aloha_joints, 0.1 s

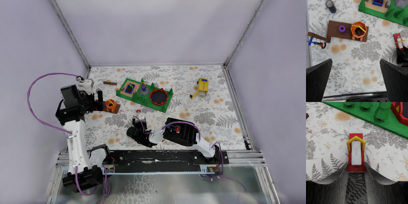R joints 76 132 68 29 63 32, 253 122 18, 96 15 -25, 16 -99 0, 30. L joints 17 54 65 -54 17 14, 244 340 263, 76 -6 -64, -8 -100 0, 88. Camera -170 14 965, 51 2 -86, 0 -100 -2
[0.302, 0.950, 1.135, -0.943, 0.300, 0.251, 0.99, 1.324, 2.297, 1.182, 0.505, 1.097, 0.557, 0.33]

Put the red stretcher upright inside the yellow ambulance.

[0.302, 0.950, 1.135, -0.943, 0.300, 0.251, 1.00, 1.335, 2.181, 1.170, 0.383, 1.107, 0.575, 0.00]
